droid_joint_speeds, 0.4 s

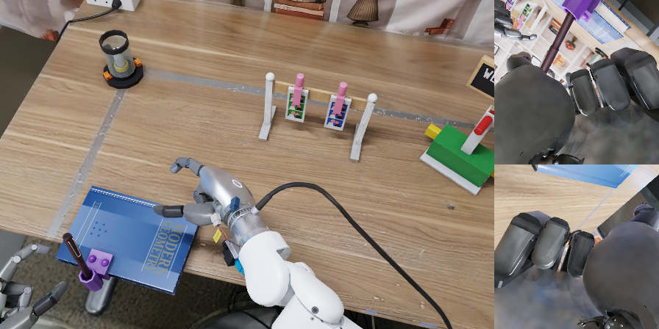R joints -45 -13 -65 -111 -22 -41 -5, 398 272 131, -3 80 -60, -99 5 13, 74, tips -54 -122 236, -53 -209 236, -11 -138 135, 9 -142 131, 21 -151 119. L joints 111 25 -20 -76 -3 -66 15, 221 425 116, 69 -69 -23, 69 72 -6, 63, tips -62 136 231, -61 209 230, -18 148 133, 0 151 127, 13 162 117. Camera 28 57 903, 51 11 -86, 20 -98 0

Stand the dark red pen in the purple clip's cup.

[-0.02, 0.01, 0.00, -0.01, -0.02, -0.01, 0.00, 0.22, 0.000, 0.000, 0.000, 0.000, 0.000, 0.000, 0.000, 0.000, 0.000, 0.000, 0.000, 0.000, 0.000, 0.000, 0.000, 0.10, 0.22, -0.02, 0.01, -0.34, -0.02, -0.11, 0.32, 0.000, 0.000, 0.000, 0.000, 0.000, 0.000, 0.000, 0.000, 0.000, 0.000, 0.000, 0.000, 0.000, 0.000, 0.000]
